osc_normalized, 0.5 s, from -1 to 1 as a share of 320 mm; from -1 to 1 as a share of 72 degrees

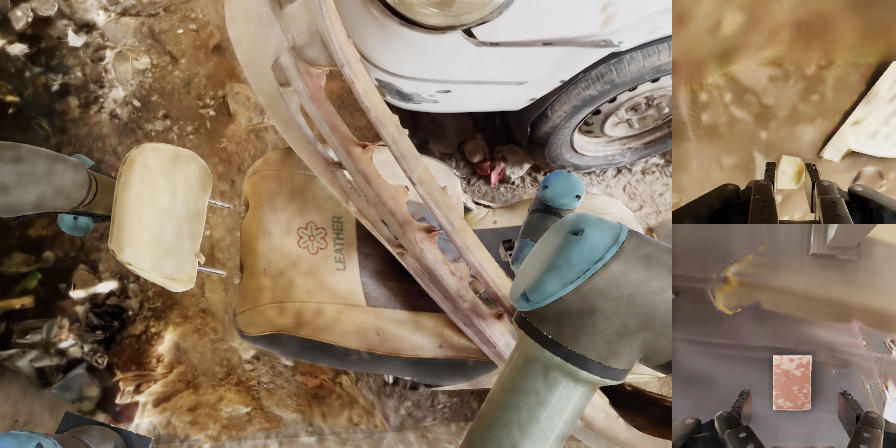R 662 -373 219, 2 -14 -99, -42 90 -14, 72. L 563 564 22, 0 -50 -87, 100 0 0, 26. Camera 140 -53 1259, 42 12 -90, 27 -96 0

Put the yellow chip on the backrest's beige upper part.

[-0.003, 0.011, 0.069, 0.001, -0.001, 0.000, -0.90, 0.003, 0.000, 0.053, 0.000, 0.000, 0.000, 1.00]
